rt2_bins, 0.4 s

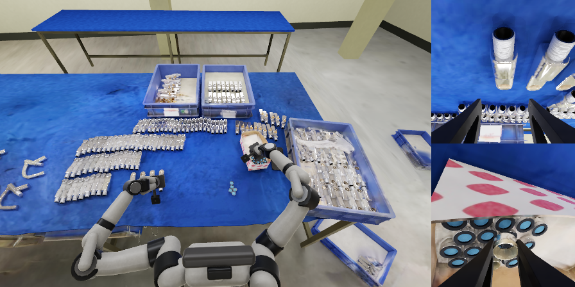R 590 -269 79, 31 -5 -95, 84 48 25, 22. L 430 308 79, 54 6 -84, -11 99 -1, 45. Camera -69 18 1013, 63 -3 -77, -4 -100 2

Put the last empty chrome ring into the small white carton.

0 128 129 125 126 127 128 255 128 128 128 128 128 128 124
